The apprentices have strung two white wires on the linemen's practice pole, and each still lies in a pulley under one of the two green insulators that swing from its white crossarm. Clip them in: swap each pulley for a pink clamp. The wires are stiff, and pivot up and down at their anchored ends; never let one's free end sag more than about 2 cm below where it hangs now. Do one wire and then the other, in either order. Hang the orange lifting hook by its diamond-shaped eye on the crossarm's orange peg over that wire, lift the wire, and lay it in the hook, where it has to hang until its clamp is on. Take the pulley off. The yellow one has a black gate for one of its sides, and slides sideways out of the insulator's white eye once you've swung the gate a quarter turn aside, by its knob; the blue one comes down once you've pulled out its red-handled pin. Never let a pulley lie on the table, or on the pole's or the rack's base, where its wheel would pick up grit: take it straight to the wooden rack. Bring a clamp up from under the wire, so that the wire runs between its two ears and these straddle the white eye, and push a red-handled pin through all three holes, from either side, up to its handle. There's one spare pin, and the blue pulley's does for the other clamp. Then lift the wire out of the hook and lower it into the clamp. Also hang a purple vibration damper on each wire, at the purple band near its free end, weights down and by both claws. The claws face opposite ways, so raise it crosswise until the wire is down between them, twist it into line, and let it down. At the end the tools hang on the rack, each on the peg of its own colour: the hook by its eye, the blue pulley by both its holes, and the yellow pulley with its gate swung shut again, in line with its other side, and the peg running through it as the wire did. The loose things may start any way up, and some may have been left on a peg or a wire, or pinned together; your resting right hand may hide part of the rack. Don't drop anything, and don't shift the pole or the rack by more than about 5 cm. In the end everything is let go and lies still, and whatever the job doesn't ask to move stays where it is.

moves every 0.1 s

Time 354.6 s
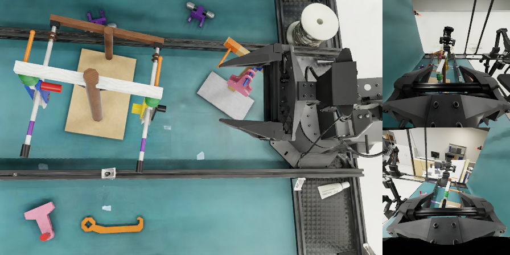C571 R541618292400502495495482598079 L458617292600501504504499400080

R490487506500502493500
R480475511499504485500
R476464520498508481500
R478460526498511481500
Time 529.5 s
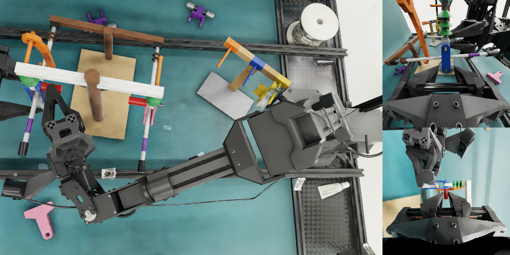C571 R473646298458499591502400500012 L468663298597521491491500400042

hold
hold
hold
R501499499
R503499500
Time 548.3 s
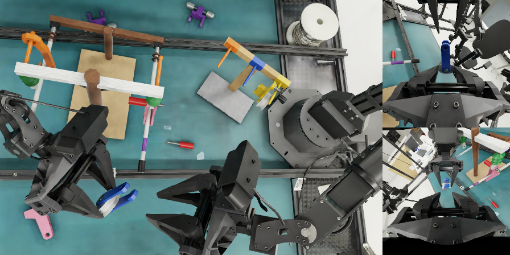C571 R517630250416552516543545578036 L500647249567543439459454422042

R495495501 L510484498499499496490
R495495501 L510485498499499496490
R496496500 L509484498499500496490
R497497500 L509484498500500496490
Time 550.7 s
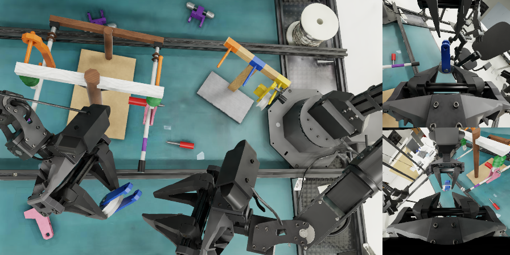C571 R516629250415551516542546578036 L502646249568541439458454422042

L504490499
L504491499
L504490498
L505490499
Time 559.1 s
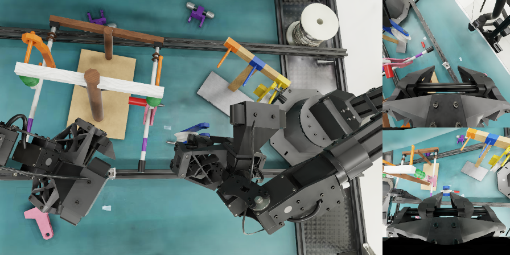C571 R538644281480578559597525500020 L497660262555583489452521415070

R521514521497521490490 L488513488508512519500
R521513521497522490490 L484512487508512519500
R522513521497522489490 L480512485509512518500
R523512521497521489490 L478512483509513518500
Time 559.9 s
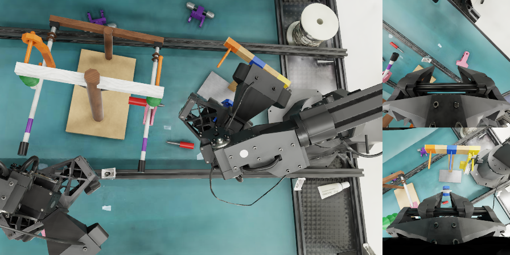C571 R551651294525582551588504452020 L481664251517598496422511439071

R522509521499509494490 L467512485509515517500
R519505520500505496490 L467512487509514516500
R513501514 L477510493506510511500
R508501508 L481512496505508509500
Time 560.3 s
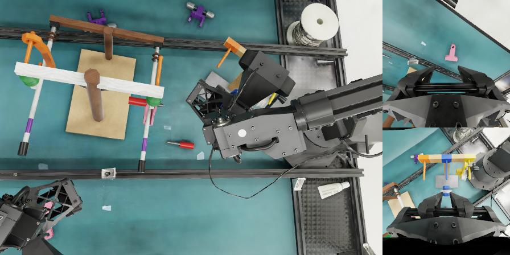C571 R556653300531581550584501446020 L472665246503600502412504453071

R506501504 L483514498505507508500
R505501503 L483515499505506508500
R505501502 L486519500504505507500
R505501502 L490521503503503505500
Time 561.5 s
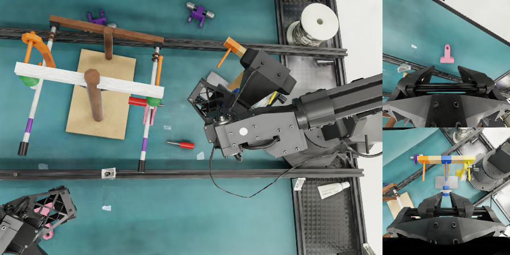C571 R557653300531581550585500447020 L468672245499600505409501459071

R503500501 L494511505502500504500
R503500501 L494510505503500504500
R503501501 L494510505503500504500
R502501501 L494510505502500503500
R502501501 L495510505502500503500
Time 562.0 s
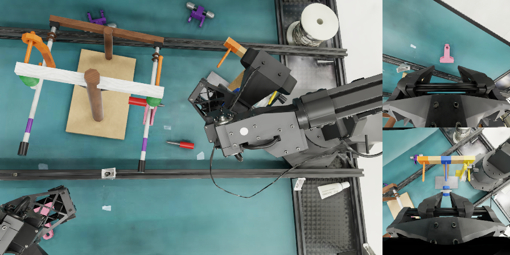C571 R557653300531581550585500447020 L468672245498600505409501459071

R502501501 L495509504502500503500
R502501501 L495509505502500503500
R502501501 L495509505502500503500
R502501501 L495509505502500503500
L495509505502500503500
L495509505502500503500
L495509505502500503500
L495509505502500503500
L495509505502500503500
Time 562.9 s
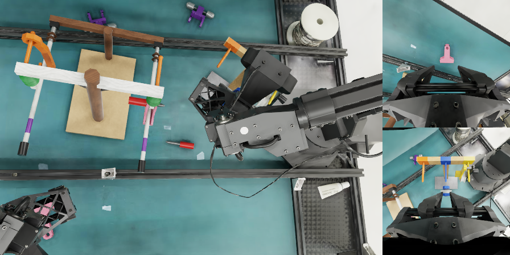C571 R557653301532581549585500447020 L468672245498600505409500459071

L495509505502500503500
L496508505502500502500
L496508505502500502500
L496507504502500503500
L496507504502500503500
L496506504
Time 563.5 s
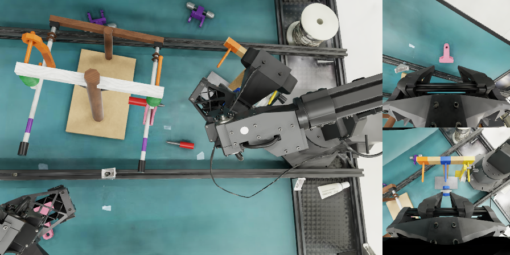C571 R557653300532581549584500447020 L467673245497600505409500459071

L497506503
L497506503
R500500501497500501490 L497506503
R501500502495500502490 L497506503
R502500504496500502490 L497505503
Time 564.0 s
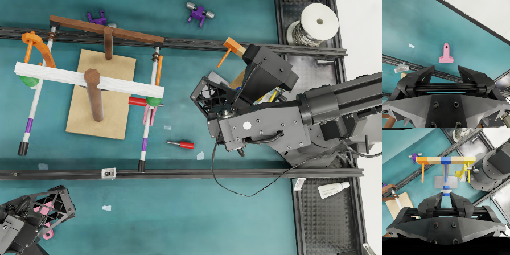C571 R558653301531583547585499447020 L467673245497600506409500459071

R503501506 L497505503
R503501505 L497505503
R503501506 L499503502
R503501507 L499503502
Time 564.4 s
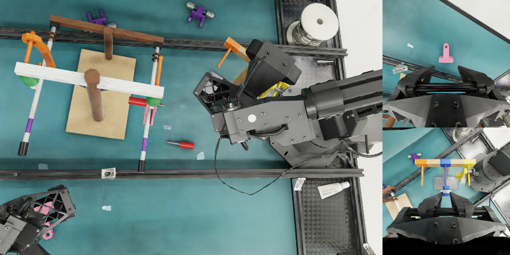C571 R559653303530584545585498447020 L467674246496600506409499459071

R502501506 L499502502
R502500506 L499501501
R503501507 L499501501
R503501506 L499501502
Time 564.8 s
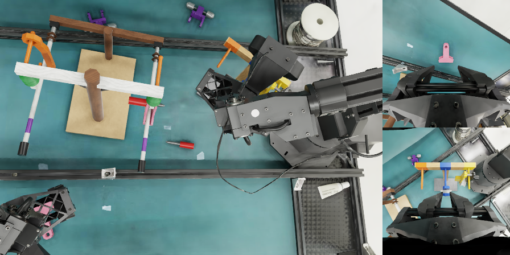C571 R560653304530584545585498447020 L467674246496600506409499459071

R503501507 L499501501
R503501507 L499501501
R502501506 L499501501
R503501507 L499501501
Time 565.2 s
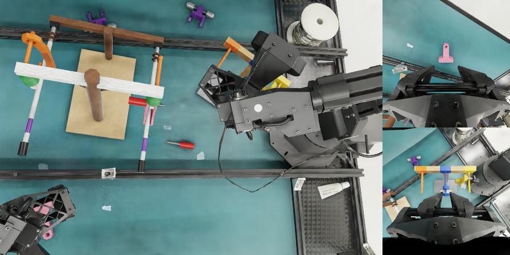C571 R561653306530584545585498447020 L467674246496600506409499459071

R503501507 L499501501
R503501507 L499501501
R503501507 L499501501
R503501508
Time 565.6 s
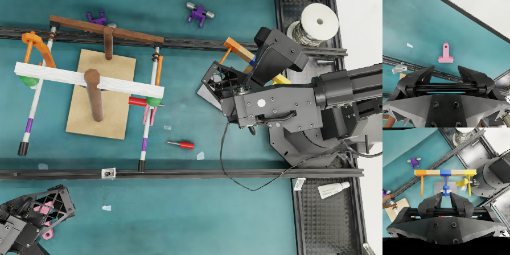C571 R563654308530584545585498447020 L467674246496600507409499459071

R502501506
R501501504
R500501502
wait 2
L501512501
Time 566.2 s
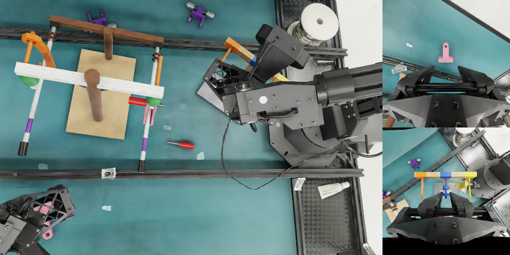C571 R563654309530584545585499447020 L467675246496600507409499459071

L500524502500500499500
R499501501501500500514 L500526502
R500501500501500500510 L500522501
R500501500500500500506 L500518501
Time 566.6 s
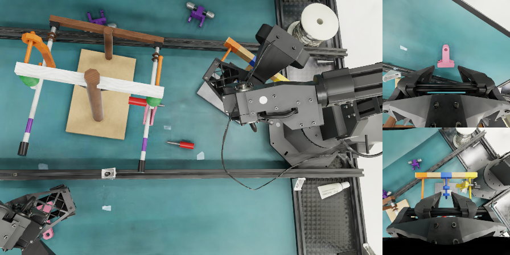C571 R563654310530584546585499447030 L466683246496600507408499460071

L500515501
R496489492 L501509500
R492477486 L500504501
R489480482498494500500
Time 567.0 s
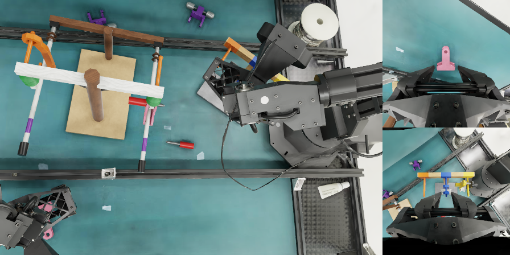C571 R562650308530583546585499447030 L466686247496600507408499460071

R489489482496488499500
R489500484495482499500
R489505485495480500500
R489509487495478500500
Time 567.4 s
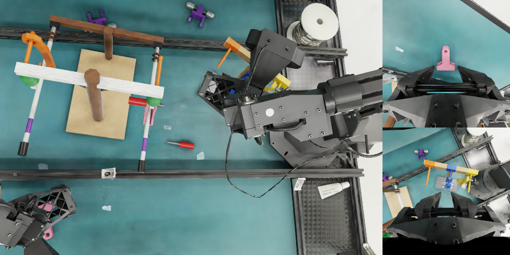C571 R559650304522586547594494466030 L466686247496600507409500459071

R490512489496478500500
R491513491497478500500
R491513492498477501500
R491513491498477501500
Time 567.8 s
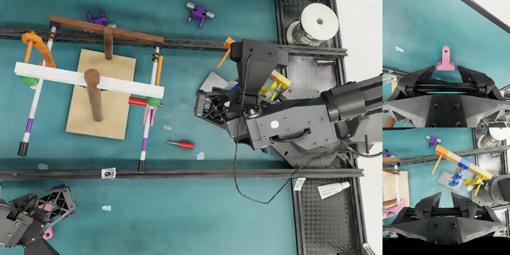C571 R555654301510587548600493493030 L466686247496600507409500459071

R492514491498477501500
R492513491497477500500
R493512491497477500500
R493510490496478500504
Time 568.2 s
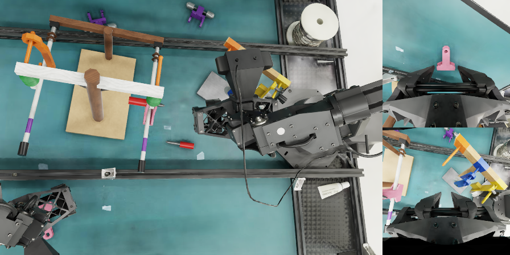C571 R553659299497589545597492521030 L466686247496600507409500459071

R494509489496478500500
R494507488496478500500
R494506488496478500500
R494505487496478500500
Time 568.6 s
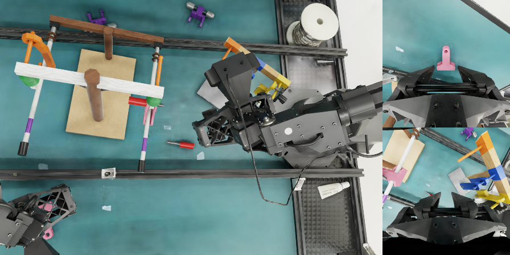C571 R551661297487591540588492547033 L466686247496600507409500459071

R493504487495478500500
R493502487496478500500
R493502488496478500500
R493502489497479501500
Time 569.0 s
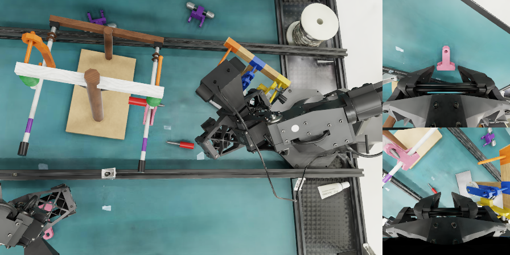C571 R549662293478593531571493570033 L466686247496600507409500459071

R493503489497479502500
R494504489498479503500
R495505488498479503500
R497507487498479503500
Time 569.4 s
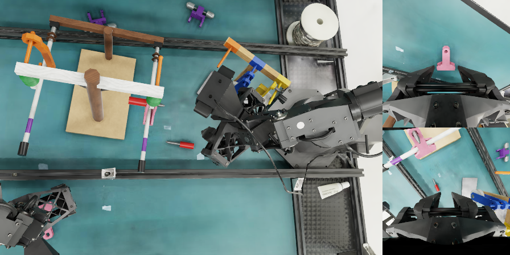C571 R548664290469592522549495587033 L466686247496600507409500459071

R498508485498479504500
R501509483497479504500
R502510482497479505500
R502513481497481505500
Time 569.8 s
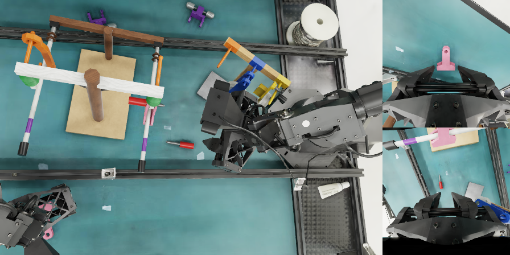C571 R548668286461591512525498597033 L466686247496600507409500459071

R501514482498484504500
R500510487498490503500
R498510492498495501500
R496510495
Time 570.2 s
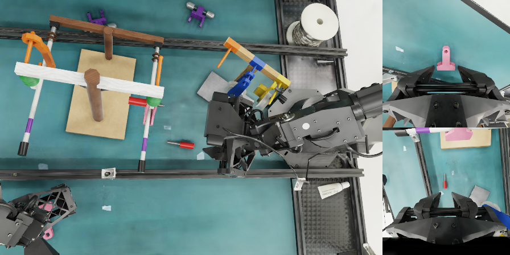C571 R548671283457590506514500599033 L466686247496600507409500459071

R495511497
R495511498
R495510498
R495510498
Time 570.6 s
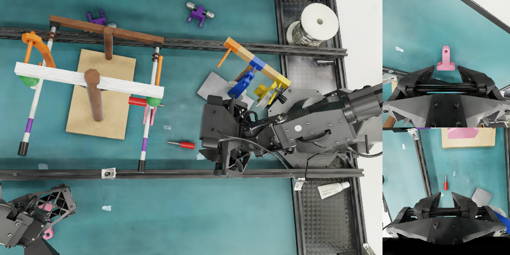C571 R547674283457590506512499599033 L466686247496600507409500459071

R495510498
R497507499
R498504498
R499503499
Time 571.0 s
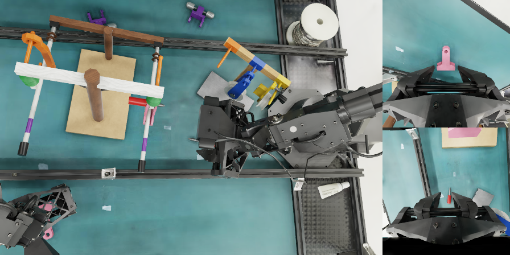C571 R546675283457590506512499599033 L466686247496600507409500459071

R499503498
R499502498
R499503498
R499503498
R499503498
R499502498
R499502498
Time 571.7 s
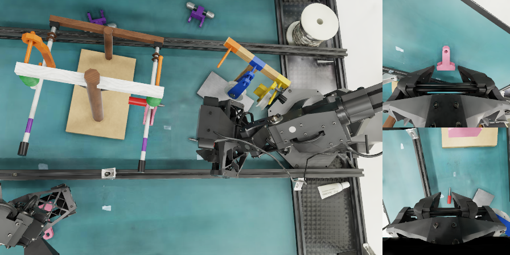C571 R546675283457590506512499599033 L466686247496600507409500459071

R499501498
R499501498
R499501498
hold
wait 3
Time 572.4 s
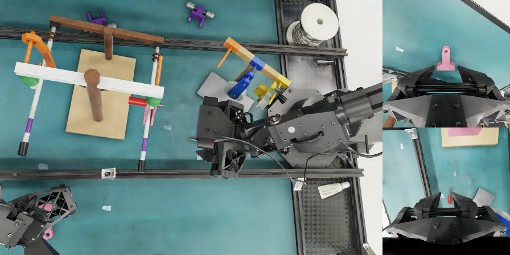C571 R546676282457590505513500599033 L466686247496600507409500459071

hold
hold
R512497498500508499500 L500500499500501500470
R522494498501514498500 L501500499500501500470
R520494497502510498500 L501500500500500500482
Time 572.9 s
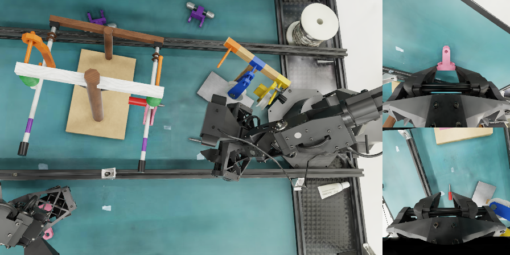C571 R550675282459591510525501597033 L466686247496600507409500459053

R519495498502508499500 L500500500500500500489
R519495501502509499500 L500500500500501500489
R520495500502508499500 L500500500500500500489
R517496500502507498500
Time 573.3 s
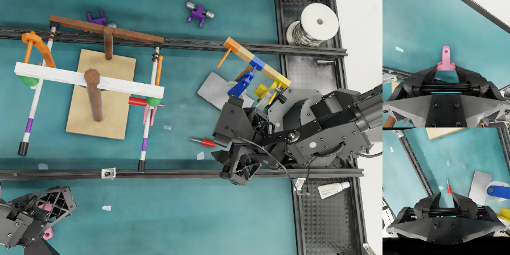C571 R556673281462591516537499593033 L466686247496600507409500459053

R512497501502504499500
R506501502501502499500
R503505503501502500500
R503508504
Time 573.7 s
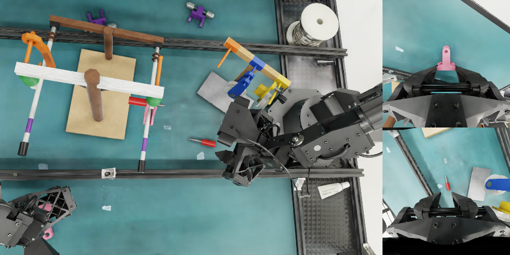C571 R557674281463591518541499591033 L466686247496600507409500459053

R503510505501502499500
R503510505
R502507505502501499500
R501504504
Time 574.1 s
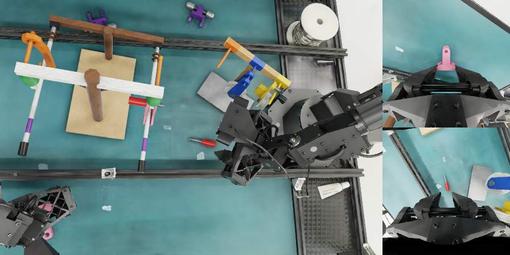C571 R558676282464591518543499590033 L466686247496600507409500459053

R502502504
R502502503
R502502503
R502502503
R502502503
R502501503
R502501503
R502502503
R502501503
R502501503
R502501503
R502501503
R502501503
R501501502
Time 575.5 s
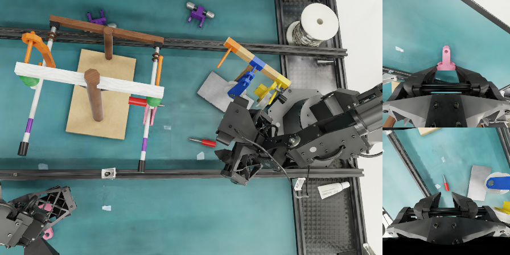C571 R558676282464591519543498590033 L466686247496600507409500459053

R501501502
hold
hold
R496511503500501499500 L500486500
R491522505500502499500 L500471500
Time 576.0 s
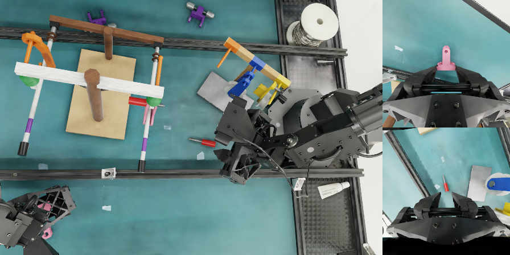C571 R557678283465592520543497590033 L465684247495600508409499459053

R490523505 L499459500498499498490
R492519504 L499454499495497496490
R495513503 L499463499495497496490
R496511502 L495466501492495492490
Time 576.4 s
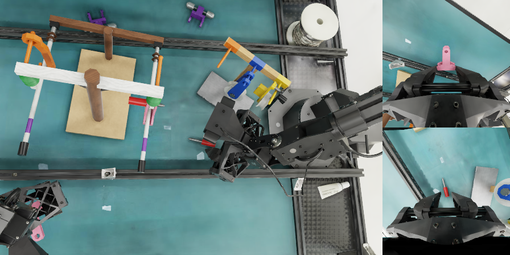C571 R555684284465592520544497590033 L464671247498600503410500457053

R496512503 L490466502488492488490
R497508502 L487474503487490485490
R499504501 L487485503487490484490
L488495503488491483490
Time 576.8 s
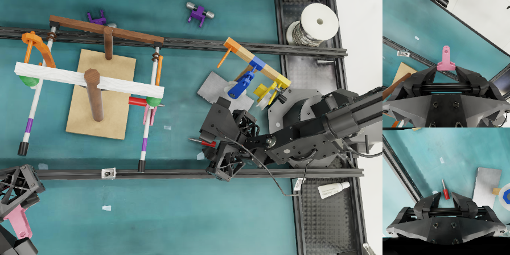C571 R554686285465592520544497590033 L459663248516598489416508447053

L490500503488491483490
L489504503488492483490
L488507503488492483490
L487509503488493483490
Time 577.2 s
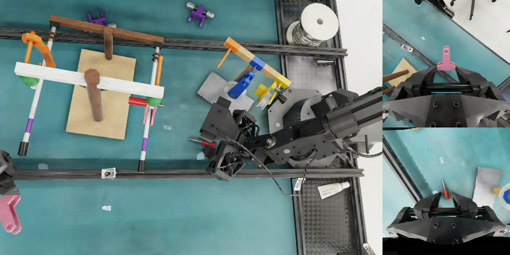C571 R554687285465592520544497590033 L455663250538590477424516437053

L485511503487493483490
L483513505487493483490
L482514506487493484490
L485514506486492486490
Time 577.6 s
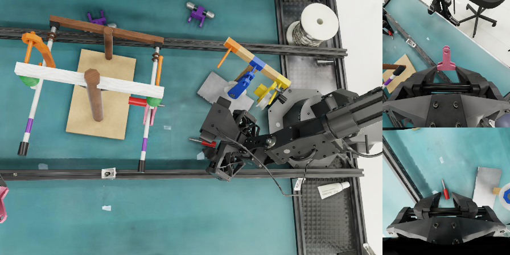C571 R554687285465592520544497590033 L450666253558575468435519427053

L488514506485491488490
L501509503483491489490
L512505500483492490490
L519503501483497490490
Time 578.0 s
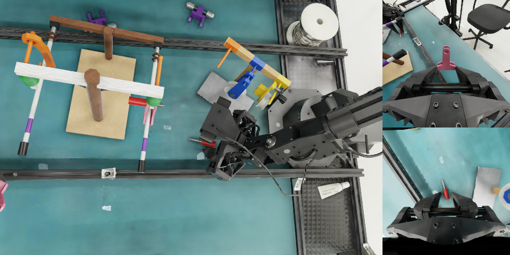C571 R554687285465592520544497590033 L451667254572558461447509416053

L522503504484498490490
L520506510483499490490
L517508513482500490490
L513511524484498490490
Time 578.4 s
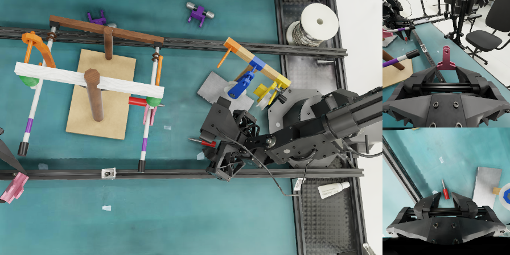C571 R554687285465592520544497590033 L459667258580538453450499413053

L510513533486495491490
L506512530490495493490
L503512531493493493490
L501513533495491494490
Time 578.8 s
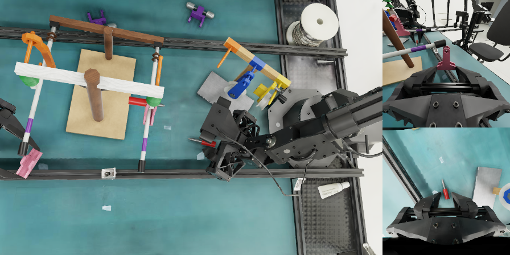C571 R554687285465592520544497590033 L463669270587523457457494410053

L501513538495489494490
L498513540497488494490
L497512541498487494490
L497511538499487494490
